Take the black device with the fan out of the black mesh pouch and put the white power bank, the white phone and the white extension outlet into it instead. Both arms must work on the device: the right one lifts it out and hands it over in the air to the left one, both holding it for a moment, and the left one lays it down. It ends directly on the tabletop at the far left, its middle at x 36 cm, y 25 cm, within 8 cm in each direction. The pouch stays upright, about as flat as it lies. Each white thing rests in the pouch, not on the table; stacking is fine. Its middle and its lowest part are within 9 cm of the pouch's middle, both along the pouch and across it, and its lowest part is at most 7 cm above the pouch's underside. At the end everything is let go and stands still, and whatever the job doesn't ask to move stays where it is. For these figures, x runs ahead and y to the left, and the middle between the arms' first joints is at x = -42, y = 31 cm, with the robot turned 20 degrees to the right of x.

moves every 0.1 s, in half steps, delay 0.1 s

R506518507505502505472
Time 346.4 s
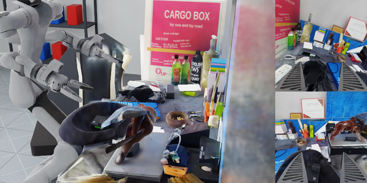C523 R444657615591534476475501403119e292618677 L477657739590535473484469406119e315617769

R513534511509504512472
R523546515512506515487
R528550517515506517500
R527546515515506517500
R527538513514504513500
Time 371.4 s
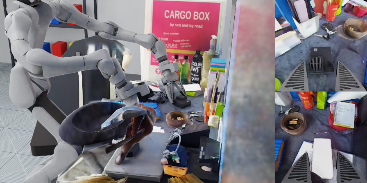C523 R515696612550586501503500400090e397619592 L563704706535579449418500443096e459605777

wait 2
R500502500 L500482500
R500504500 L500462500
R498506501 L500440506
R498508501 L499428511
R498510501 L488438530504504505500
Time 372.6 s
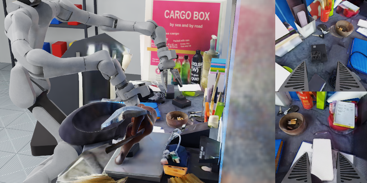C523 R516697611551586501502500400090e397619592 L554688717525583451413497451096e457595787

R494514502 L471484568508512508500
R494514502 L471486568508512508500
R494514502 L471488568506512507500
R495514504 L469488569506512507500
R495514504 L467494569508512506500
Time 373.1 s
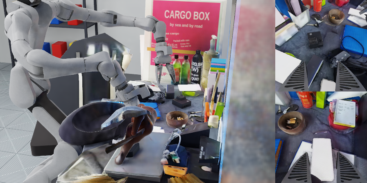C523 R516699611551586501502500400090e397620592 L544687732512588454408493462096e455589792

R494512502 L469494567510514506500
R494512502 L468496565510514506500
R494512502 L469494562508512506500
R494514502 L474498557508510506500
R494514502 L476498550507508504500e500472506
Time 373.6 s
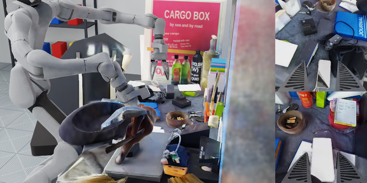C523 R516700611551586501502500400090e397620593 L536687746502591460405490472096e454586795

R494512502 L482498540505508503500e499472504
R494512502 L496484532502506499500
R494512502 L494492522501504502500
R494512502 L488502524503504503500
R494512502 L490502524
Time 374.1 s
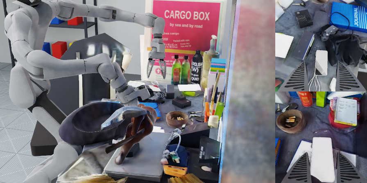C523 R516701611551586501502500400090e397621593 L530688756496593464403487478096e453582796

R494512502 L495496518502504499500
R494512502 L494502514
R494510502 L493502512501502502500
R494510502 L492504510e507482494
R494512502 L498500509500502500500e506482492
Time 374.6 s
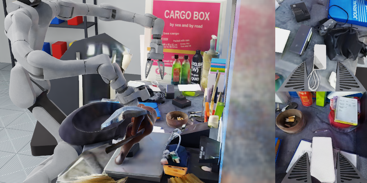C523 R516702611551586501502500400090e397621593 L527691760493594467403486481096e453581796

R494512502 L510492506
R496510501 L505498505
R496506501 L501502504
R496508501 L499506502
R496508501 L498510501e508492490
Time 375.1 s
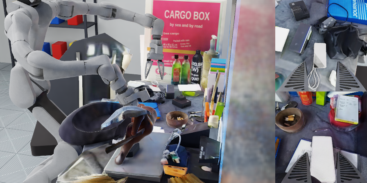C523 R516703611550586501502500400090e397621593 L528691761493594467403487482096e454579796

R496508501 L498512501e509492487
R496508501 L514492496
R498506501 L509494495
R498504501 L503498497
hold
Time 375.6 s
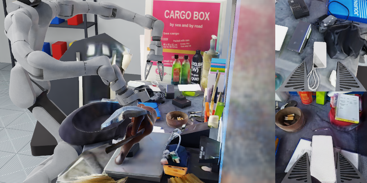C523 R516704612550586501502500400090e397622593 L527694762493594467403487482096e455578794

hold
hold
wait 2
R500500500500500500495 L500498500500502500495
R500500500500500500495 L500498500500502500495
R500500500500500500489 L498500501501500502489
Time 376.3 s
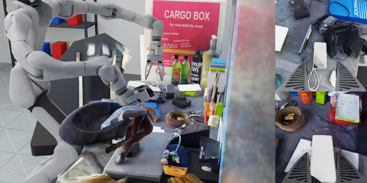C523 R515704612550587501502500400086e397622593 L527693761493594467403487482093e455578794

R500500500500500500489 L499500502501500502489
R500500500500500500489 L499500502500500500489
R500500500500500500489 L500500500502500499491
R500500500500500500489 L501500502502500499494
R500500500500500500495
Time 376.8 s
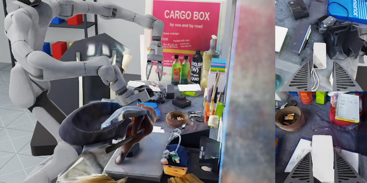C523 R515704612550587501502500400071e397622593 L527693761493594467403486482073e455578794

R500500500500500500495
R500500500500500500495
R500500500500500500505
R515492496 L501504498499500498500
R531484492 L501506496500500494500
R544464486 L500508494502500491500
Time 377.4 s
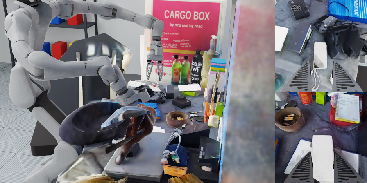C523 R517704611550587501502500400071e398621594 L528693761494594468402488482071e455577795

R550446486 L498508492502500491500
R537430490 L498508492500500492500
R520422497 L498508494500500494500
R508416498 L498508494500500494500e492490508
R503414497 L498508492e494488508
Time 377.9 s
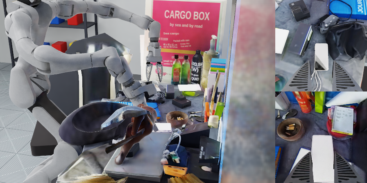C523 R523694609549587501502500400071e405616596 L528695760501595469402495483071e451577799

R488422501501498498500 L508498490498500494500
R475428507503496497500 L506502490498500494500
R457446508503496497500 L500506494
R444460509503494497500 L496508495499498498500
R433482512504494499500e440484456 L496508495
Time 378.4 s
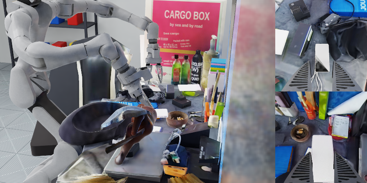C523 R517676612551586505505503400071e401611590 L529697759505595470401499483071e450576800

R431488513504494499500e436482457 L495508497
R434488510504494499500 L497508497
R435490512506494498500 L497510497
R432496517506494498500 L497510497
R430498517506494498500 L497508497
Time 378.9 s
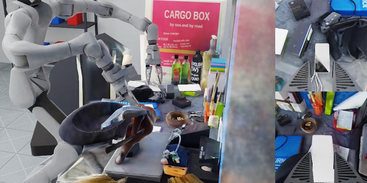C523 R500674617551585512511507401071e385608581 L529699759505595470402500482071e450577801

R431496519506494498500 L496508495
R432496517506494500500 L498508494
R432496517506494500500 L496510495
R432496517506496498500 L496508495
R430500517506496498500 L496508495
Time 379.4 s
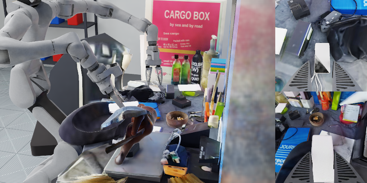C523 R483673622551584519517512402071e369603576 L529701759505595470402500482071e451577800

R430504515504494501500e429482497 L499508496
R437516511504494499500e434508508 L497508497
R413556522506494507500 L496508495
R402586527507492511500e425538521 L496508495
R404596526507494511500e427564528 L496508495
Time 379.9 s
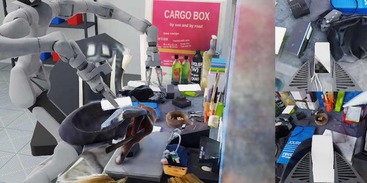C523 R475671625554581523521514403071e355601575 L529702759505595470402500482071e451578800

R416600525507494511500e436578532 L497506497e503494497
R427598520507498511500e449582535 L497506497e503494495
R453572517507500509500 L508496492
R483536513 L506500492
R495524504e496548522 L500504494
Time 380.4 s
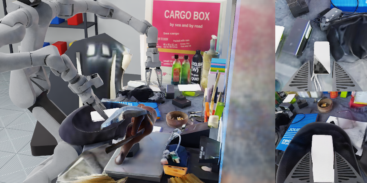C523 R462688628550582527524517404071e345614581 L528704759505595470402500482071e452578799

R499522502e497554526 L498504494
R502518506 L496506495
R504514501 L496506495
R505516496 L497508497
R506518498 L497508497
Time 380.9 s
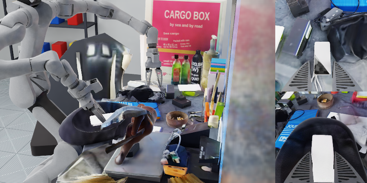C523 R461694628549582528524518405071e344622585 L529704759505595470402500482071e452578799

R504516501e497520511 L496508495
R506510498e499520511 L496506495
R502508499 L498506494
R504508499 L499506496
R502510499 L497504497
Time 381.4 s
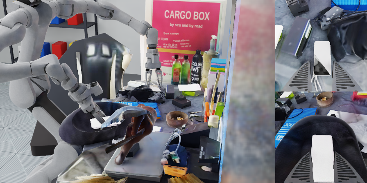C523 R461698628550582528524518405071e343625586 L529705759505595470402500482071e452579798

R506506498 L497504497
R506504498 L496504495
R506500498 L496504495
R506498498 L496502495
R504498499 L496502495
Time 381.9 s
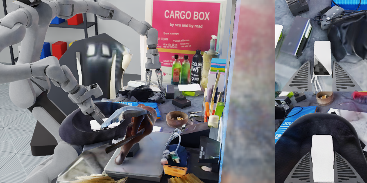C523 R461700629549582528524518405071e343625587 L529706759505595470402500482071e452579798

R506496498 L497502497
R506496498
R503496497
hold
hold
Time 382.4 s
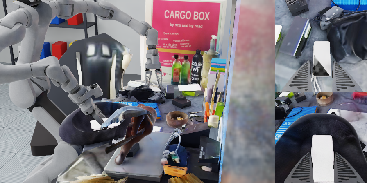C523 R461700629550582528524518405071e343625587 L528706758505595470402500482071e452579798

hold
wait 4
R500500500500500500516 L500500500499500498494
R500500500500500500516 L500500500499500498494
R500500500500500500511 L501500502500500500487
L501500502500500500487
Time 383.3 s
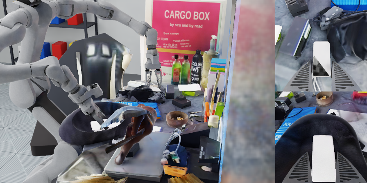C523 R461699628550582528524518405085e343625587 L528706758506595469402500482062e452579799

L500500500500500500487
L500500500500500500487
L500500500500500500494
L500500500500500500494
R500482500 L500482500500500500494
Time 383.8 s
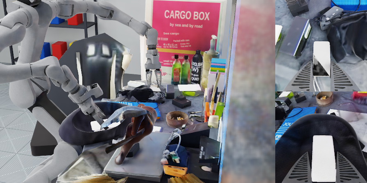C523 R461699628550582528524518405085e343625587 L528706758506595469402500482056e452579799

R500464500 L500462500500500500504
R498448501 L504438499
R498438499 L506426500
R503432487 L504420493501502498500
R502434479496502499500 L501422487
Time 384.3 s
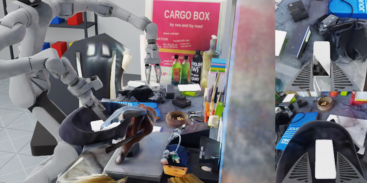C523 R462688628550582528523519405085e345622584 L527696757504595469401499483056e450574801

R507440467496506499500 L496426476501504498500
R508446461496506499500 L492430469
R509452450494508500500 L486440458501506498500
R510458445493508498500 L483448455504506499500
R512466439493510498500 L479458448504508499500
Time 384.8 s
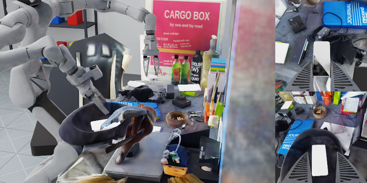C523 R464673619553582523518515403085e347616581 L523681749503595470401498486056e447568804

R508476440494510500500e500476492 L478462442504508499500
R508482438494512502500e502476491 L473472439504508499500
R510484437496512501500 L472478437502510499500
R513484432494512500500 L471484433502510499500
R514482432493512498500 L473486433502508499500
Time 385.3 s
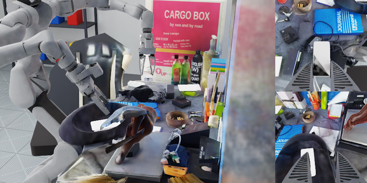C523 R467668605555582514509511401085e348612579 L516675737500596472400498493056e448565802

R514484432491510498500 L471488433502508499500
R514484436494510500500 L472488435502510499500
R510486447496508499500 L469488434502510499500
R509490458496508499500 L471488433501510498500
R507492467496506501500 L471490433504510499500
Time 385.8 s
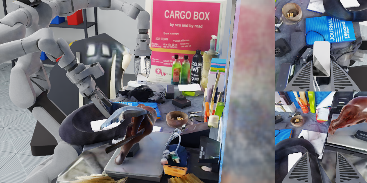C523 R470664588557582504500505400085e349609578 L507673719497597474400497501056e453563795

R509490471496506501500 L469492434504510499500
R508490475 L469490432502510499500
R506492478498504499500 L467492434502508499500
R505496480 L467494434504508499500
R504496478498504499500 L466494435504510499500
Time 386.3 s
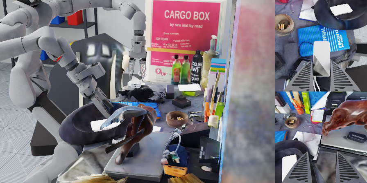C523 R472663581557582500496503400085e350606577 L499671703495597477400497509056e458562786

R505494482 L465494433502510499500
R505494482498504501500 L467494434502510499500
R504494484 L467494434504510501500
R505494486e509510502 L469492434504510501500
R505496488499502498500e509514502 L467492432502510499500
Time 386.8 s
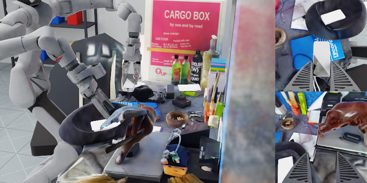C523 R472662577557582497493502400085e351605577 L491670687493598480402496517056e463562773

R505492488 L466492435502508499500
R503494487498502499500 L467494434502508499500e507484434
R500500492 L467494434502510499500e504480431
R501500489498502501500 L475486430503510497500
R501500489 L471488431503510497500
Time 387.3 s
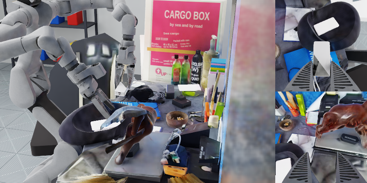C523 R473661574558582496492501400085e351607577 L482670672490598483403495524056e465559758

R500500494 L467490434502510499500
R501498498 L467490434502510499500
L469492432502510499500e484480426
Re509508502 L466494430501510498500e479478423
Re509510502 L472496429501510498500
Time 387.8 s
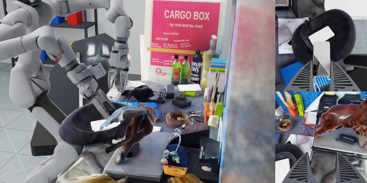C523 R473661573558582495491500400085e352606577 L474669658488598486405493531056e464557742

L471502431501510498500
L470514436501510498500
L470526438503510497500
L475538447504508499500
L477544452502506499500
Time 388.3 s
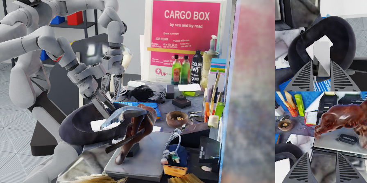C523 R474661573558582495491500400085e352607577 L466672641489599489408493538056e457558723

L482548465
L487548477499504498500
L496540485e487516477
L499534490e488512480
L501522489
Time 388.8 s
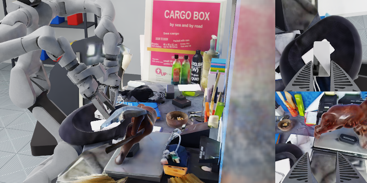C523 R474661573558582495491500400085e352608577 L462684635488599491409493541056e454564714

L500522494
L499522496
L501522498
L503522497
L506522498
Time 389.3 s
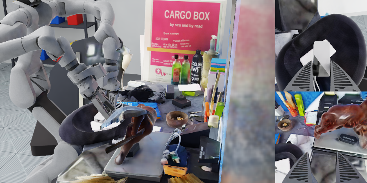C523 R474661573558582495491500400085e352608577 L462688634488599490409493541056e453567713

L506520498
L506516498
L505514496
L507512496
L508512498
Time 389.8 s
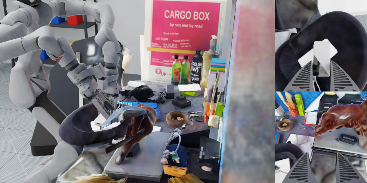C523 R474661573558582495491500400085e352608577 L462693634488599490409493541056e453570712

L506510498
L506510498
L506506498
L508502498
L508498498
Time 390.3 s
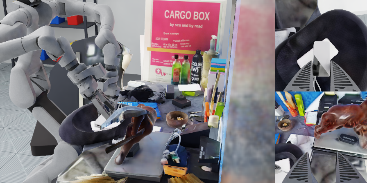C523 R474661573558582495491500400085e352608577 L462696633488599490409493541056e453572711

L506498498
L506498500
L506498500
L506498498
L504498499
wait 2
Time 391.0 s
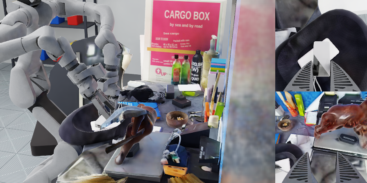C523 R474661573558582495491500400085e352608577 L462695633489599490409494541056e453572711

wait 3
L502500499500502500514
L502500499500502500513
L498502501501500502510
hold
L496502501
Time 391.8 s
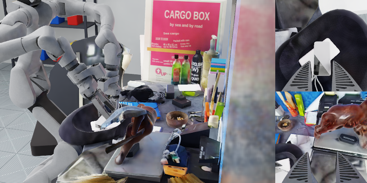C523 R474661573558582495491500400085e352608577 L463695633489599490409494541068e453571711

L496502501
L498482501
L498464501
L501440502500502500500
L504430507
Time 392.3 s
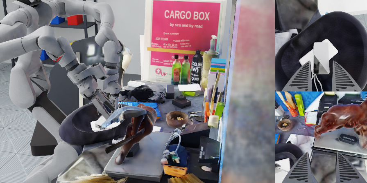C523 R474661573558582495491500400085e352608577 L462691633488599490410493542068e453568712

L511434526501506498500
L515446548503512495500
L519462563503518495500
L522472566501520496500
L527480569501520496500
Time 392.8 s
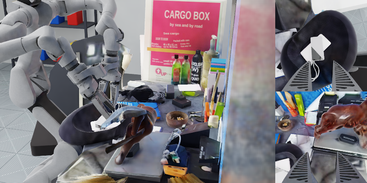C523 R474661573558582495491500400085e352608577 L463680641489599493413494550068e455559719

L526484572501520496500
L525488570501522496500
L523490570501522496500
L523492568501520496500
L523494568500520494500
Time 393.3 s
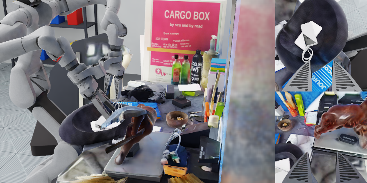C523 R474661573558582495491500400085e352608577 L469677661492600497426496567068e460551735

L523496570500522494500
L521496569501522496500e505486565
L521496569501520496500e503488563
L520502571501520496500
L519500569499520496500
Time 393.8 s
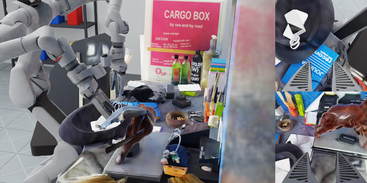C523 R474661573558582495491500400085e352608577 L474678678496600499439498580068e461547749

L520498567498520494500
L521498569498520494500
L520498567498522494500
L520496565499522496500
L520496565499520496500
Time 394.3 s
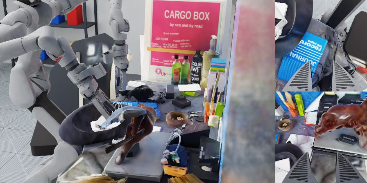C523 R474661573558582495491500400085e352608577 L478679696500600500456500590068e459545764

L520498567498520494500
L520498567496520495500
L520496565496520495500
L520496565496520495500
L519498563496520495500
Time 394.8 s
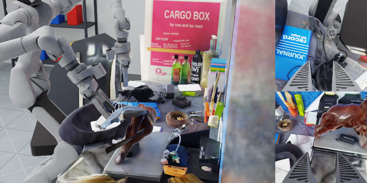C523 R474661573558582495491500400085e352608577 L483681714504600499473502596068e455544780

L521498563496520495500
L521498563496522495500
L522496565496520495500
L522496566495520495500
L524498566495520495500
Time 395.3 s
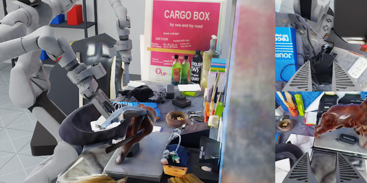C523 R474661573558582495491500400085e352608577 L487682732508600497493504600068e447546794

L522498565495520497500
L522498565497518497500
L522500566496518495500
L522502566495520495500
L520504565495520495500
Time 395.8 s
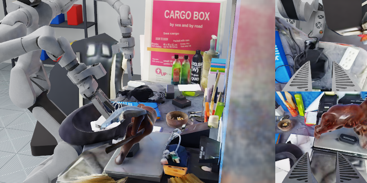C523 R474661573558582495491500400085e352608577 L492683749510599493511506599068e439551806

L519508568495518497500
L516510564495518497500
L516510564495518497500
L515510554495516497500e483510513
L513512548498512499500e489504507
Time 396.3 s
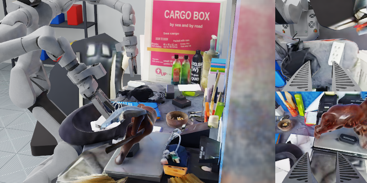C523 R474661573558582495491500400085e352608577 L496686765511599488529509595068e432557814

L518506536497510497500
L510510530498508499500
L502514524498506501500
L504512522498506499500
L503514520
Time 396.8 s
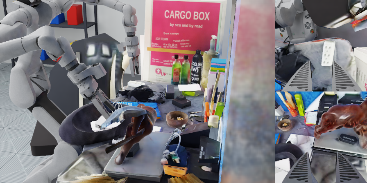C523 R474661573558582495491500400085e352608577 L498689774512598485538509592068e430559815

L504512515498504501500e505490495
L506512513e510486491
L519502509499504496500
L512508507
L504514507
